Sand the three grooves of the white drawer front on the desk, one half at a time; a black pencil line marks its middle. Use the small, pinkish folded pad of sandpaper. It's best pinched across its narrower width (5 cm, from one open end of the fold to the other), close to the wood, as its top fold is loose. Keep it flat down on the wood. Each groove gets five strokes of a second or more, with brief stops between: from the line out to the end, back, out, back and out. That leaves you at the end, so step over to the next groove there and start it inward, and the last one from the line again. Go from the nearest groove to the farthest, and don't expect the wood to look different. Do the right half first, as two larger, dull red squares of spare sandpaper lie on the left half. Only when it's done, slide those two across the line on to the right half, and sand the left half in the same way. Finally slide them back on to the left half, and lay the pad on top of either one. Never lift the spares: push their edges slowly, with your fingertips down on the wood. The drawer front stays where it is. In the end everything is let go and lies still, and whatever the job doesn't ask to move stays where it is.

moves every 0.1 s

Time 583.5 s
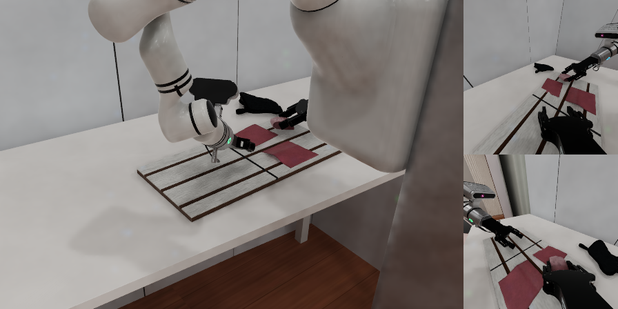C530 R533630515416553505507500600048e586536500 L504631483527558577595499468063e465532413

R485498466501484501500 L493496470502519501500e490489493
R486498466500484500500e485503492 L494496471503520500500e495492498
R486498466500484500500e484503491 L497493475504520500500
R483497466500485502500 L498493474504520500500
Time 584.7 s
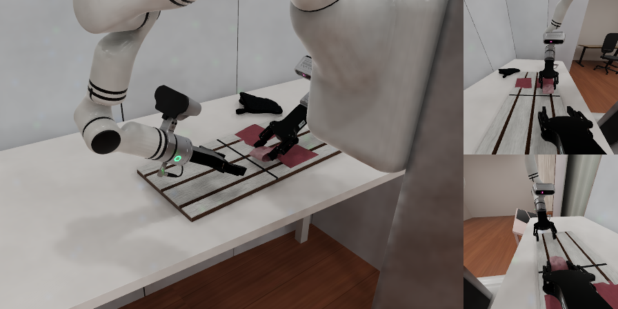C530 R519630475429553454446501584048e571539491 L502627458565553554564500423063e463533409

R494506486500493501500
R496510492500496500500
R499511494
R499508495500498500500
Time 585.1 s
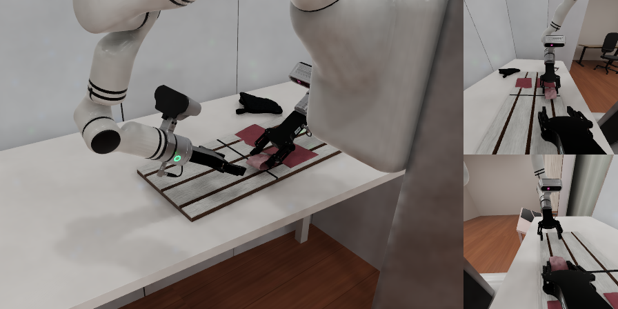C530 R517634472432553450441500581048e572542489 L501627458565553554564500423063e463533409

R499507496
R499506497
R500505497500499500500
R500504498
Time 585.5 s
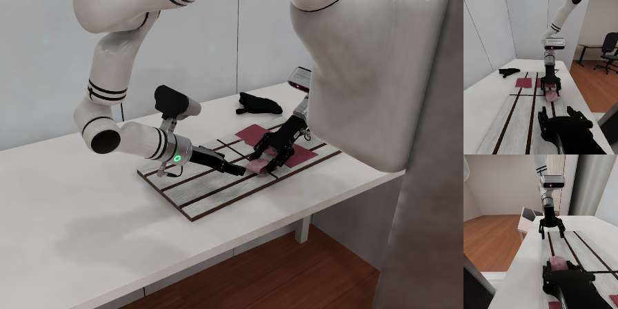C530 R517636471433553449440500580048e574544488 L501627458565553554564500423063e463533409

R500504499
R500505499
R500503500
hold
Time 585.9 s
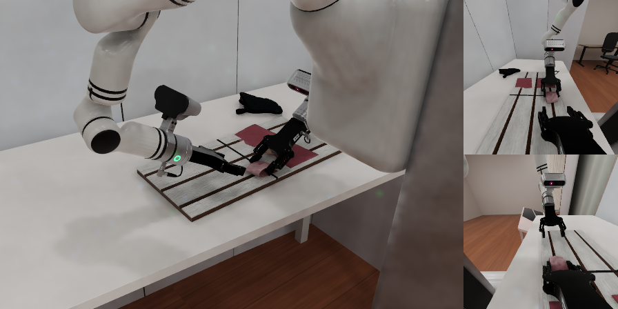C530 R517637471433553449439500580048e576546488 L501627458565553554564500423063e463533409

hold
hold
R500500500500500500516
R500500500500500500516
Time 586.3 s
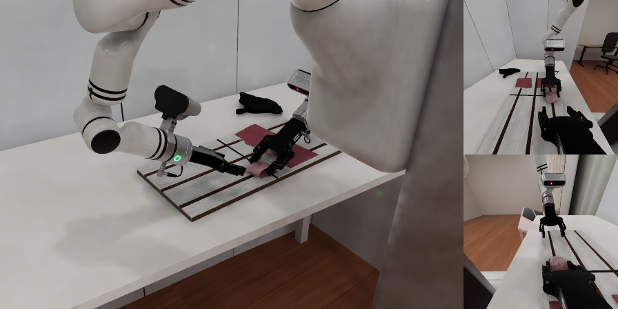C530 R517637471433553449439500580056e576546488 L501627458565553554564500423063e463533409

R500500500500500500512
hold
hold
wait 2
R503494503
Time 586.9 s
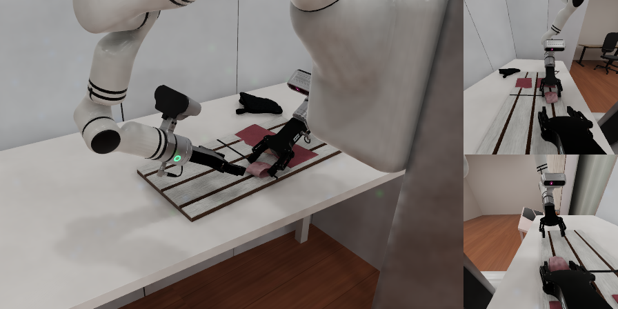C530 R517637470433553448439500579063e575545488 L501627458565553554564500423063e463533409

R507488506
R512482514 L507502505
R516480518 L514503511500501500500
R518484519 L521504515500502499500
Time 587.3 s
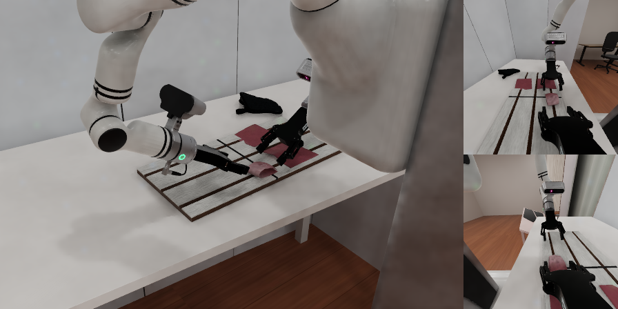C530 R523631475433553448439501579063e574541491 L504628461565553554564500423063e464533411

R516489517 L522504515
R514493514 L519504513500502500500
R509496508 L512502507
R507497507 L510502506
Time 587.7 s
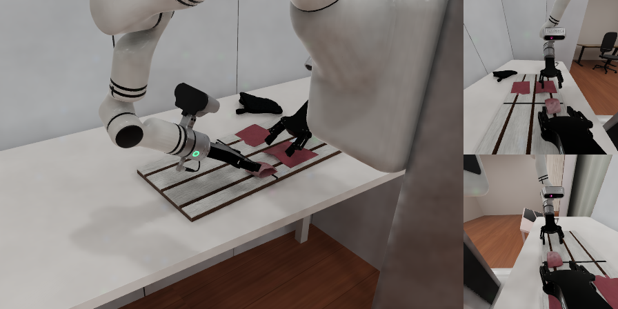C530 R527628479433553448439500579063e577539494 L510629465566553553562501422063e467534414

R508497507 L509502507
R509497508 L511501506
R506497507 L509501505500501499500
R505497506 L508502504
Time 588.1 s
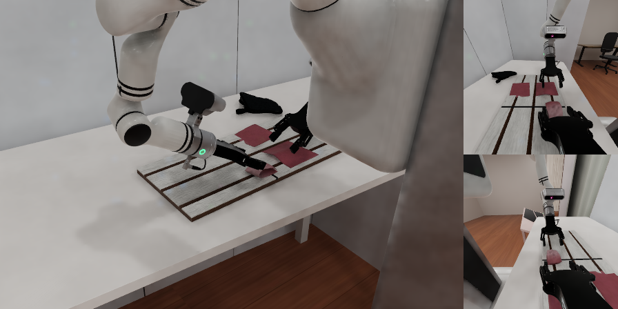C530 R530628481433553448439500579063e579539495 L513630468566553553562500422063e469535415

R505498504 L507502503
R505498504 L506502502
R504498504 L505501504
R504498505 L505501504
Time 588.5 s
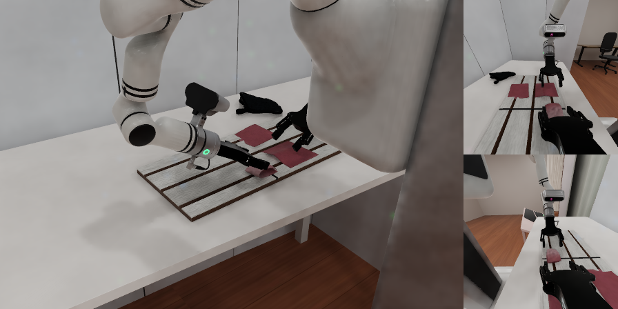C530 R532627482433553448439500579063e580539496 L515630469567553552562500421063e470536416

R503499504 L504501503
R502499502 L502500501e504500505
Le504500504
L503499501
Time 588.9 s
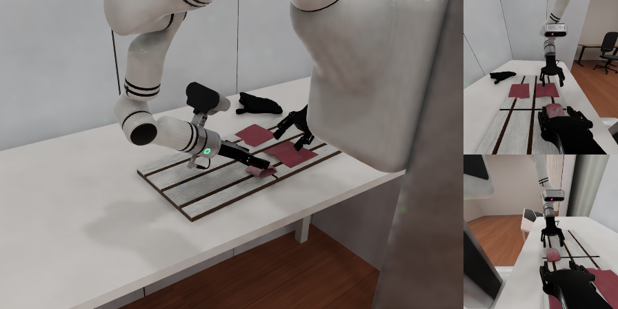C530 R533627482433553448439501580063e580539496 L516630470567553553562500421063e471536417

L503500499
L502500499
hold
hold
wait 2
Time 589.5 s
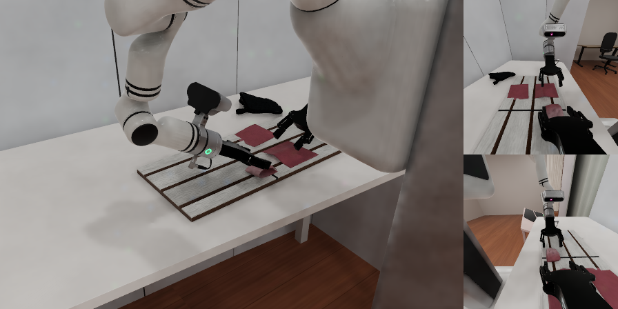C530 R533627483433553449439500580063e580539496 L516630470567553552562500421063e471536417

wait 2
L502504502
L504509503
L505510503500499500500
L504509502499498500500
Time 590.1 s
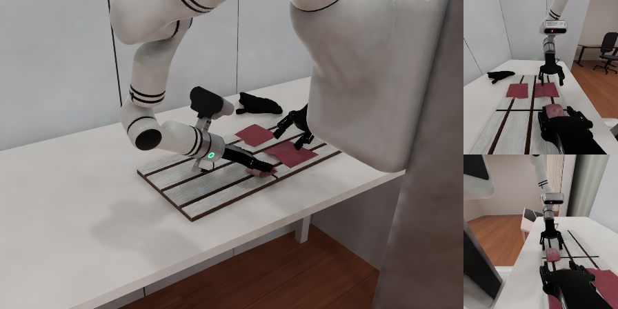C530 R533627483433553449439500580063e580539496 L518633470567553553562500422063e473539417

L503508503
L502507504
L502507503500498500500
L502507502
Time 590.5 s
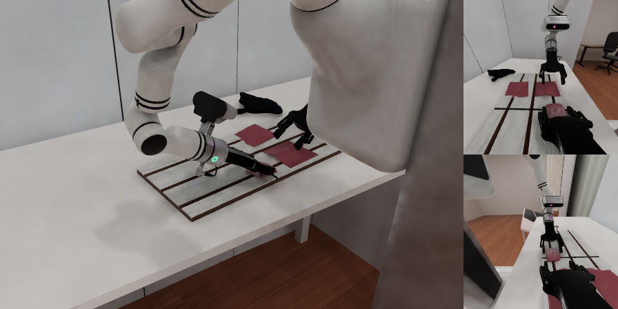C530 R533627483433553449439500580063e580539496 L519636471566553554564499423063e475541416

L502505502
L501503502
hold
hold
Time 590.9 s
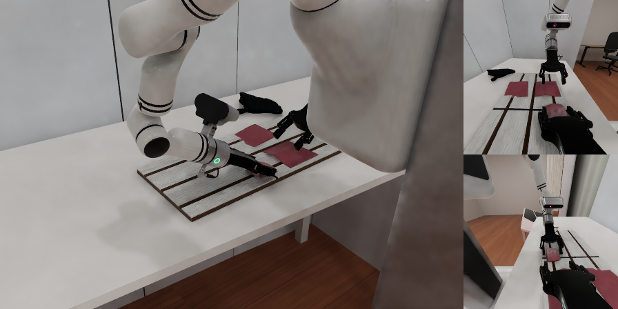C530 R533627483433553449439500580063e580539496 L519637472566553554564499423063e476543416

hold
L498501500
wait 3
L499500500500500500494
L500500500500500500494
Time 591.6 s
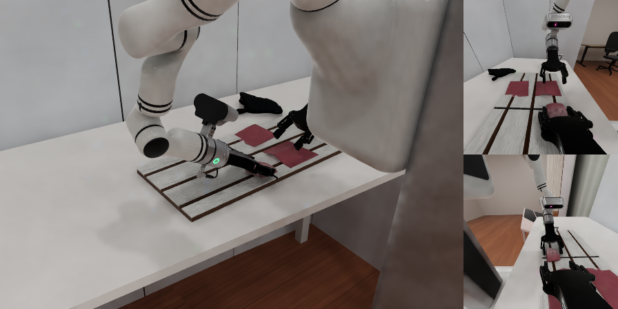C530 R533627483433553449439500580063e580539496 L519637472565553554564500423061e476543416

L500500500500500500488
L500500500500500500488
L500500500500500500488
L501500500500500500488
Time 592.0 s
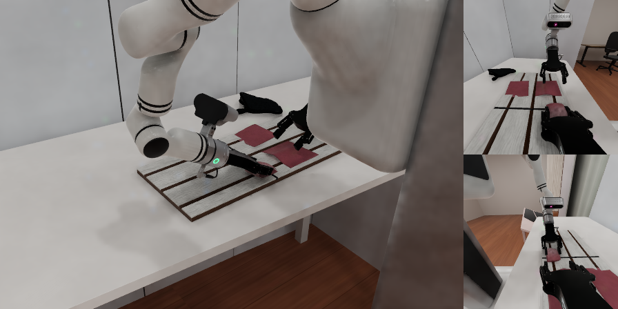C530 R533627483433553449439500580063e580539496 L519637472565553554564500423048e476543416

L500500500500500500488
L500500500500500500494
L500500500500500500494
L500500500500500500494
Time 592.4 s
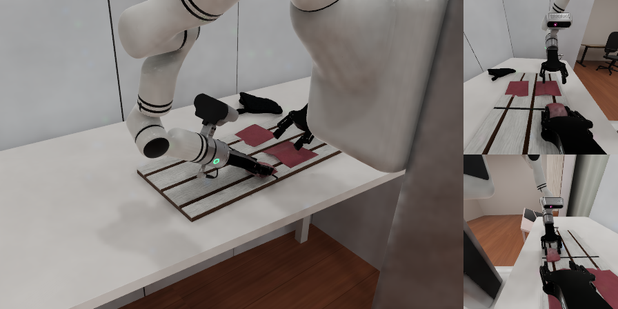C530 R533627483433553449439500580063e580539496 L519637472565553554564499423047e475543415

R499501505500503500494 L490500493500492500504
R499501509500506501494 L480501485500484500500
R500502514500509501489 L471503479499479500500
R501504517500512500489 L469501479499478500500
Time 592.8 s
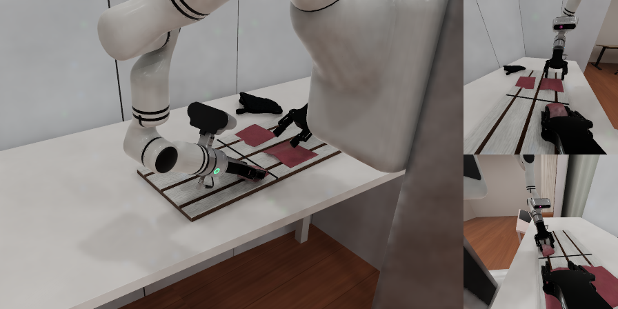C530 R532627487428552455447499585053e582539497 L513637467552552567578501438047e469541409

R500504519501513500489 L470501478498479499500
R500503518501513500489 L470502478498479499500
R499503518501512500489 L470501479499479500500
R499503519500512500489 L472501478499479499500e495506476
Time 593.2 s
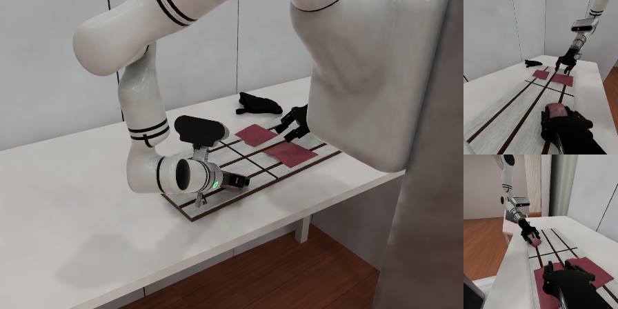C530 R531628494420552469463498593037e582538498 L501637459532553579593501462047e463542397

R499502519500513500489 L471501478499479499500e499508478
R501503519501513500489 L473500480500479500500
R500503518501512500489 L473501479500479500500
R500503519500512500489 L473501478500479499500
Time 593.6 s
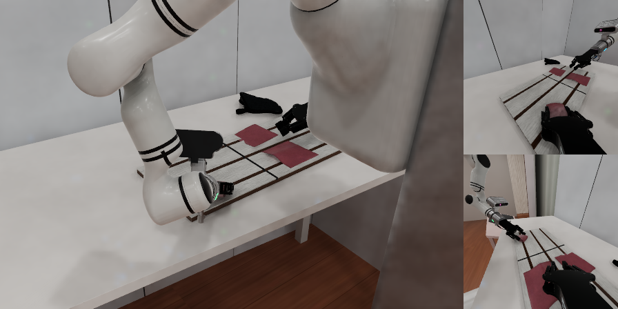C530 R530628501416551484479497598022e583538498 L491637451508552585600500490047e463545388

R501503518500513500489 L473501478499483499500
R501503518501513500489 L474501478499487500500
R501504518500512500491 L472500479500488501500
R500503519500512500493 L472500478500488500500e502502490
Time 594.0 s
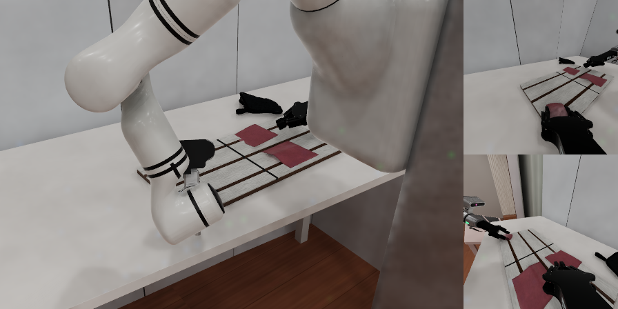C530 R530629508414550499497497600006e583538498 L481637443493553585600500509047e463547380

R501504518500513500495e496502497 L482501487500493500500e501501497
R501504517500513500500e495502496 L493500497
R498503515500512500500
R499503515500512500500
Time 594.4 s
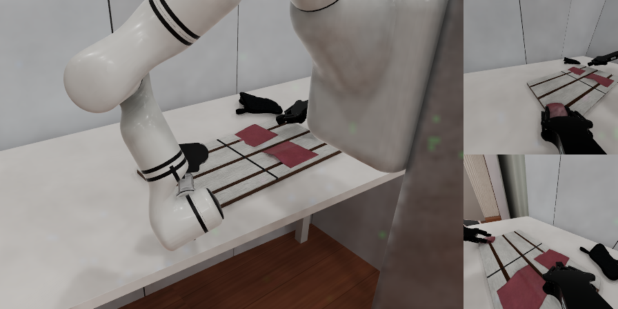C530 R530629516415550515516496599000e582538498 L477637441489553584599500513047e464547380

R499503516501512500500 L504500504
R500503516500511500500 L509500507
R499503516500511500500 L515500511
R500504516500512500500 L518500513
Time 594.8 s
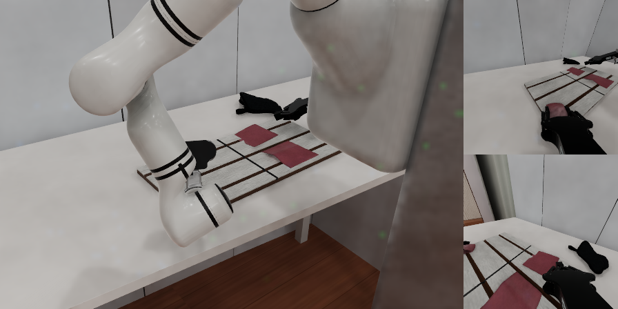C530 R530630524418549530532496595000e581538497 L481637444489553584599501513047e465548381

R499505515500512500500 L522500517
R500506515500512500500 L525500519
R500508511500509500500 L530500521500505499500
R500512506500506500500 L532501523500509499500e506502527
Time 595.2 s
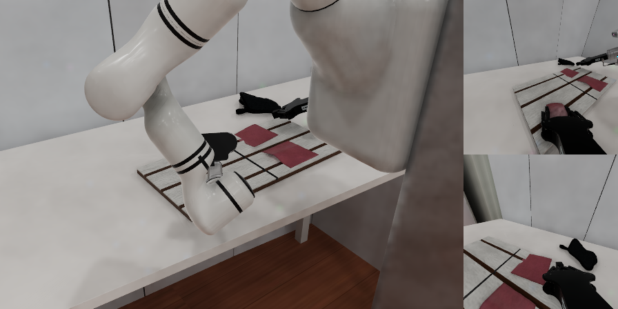C530 R529632530423548542546495589000e581540496 L491637451492553585600500509047e467550386

R501514505499505500500 L530501524500510500500e506500529
R502510501499503500500 L531500525500510500500
R501504499 L531500523500511500500
R500502499 L530500523500510499500
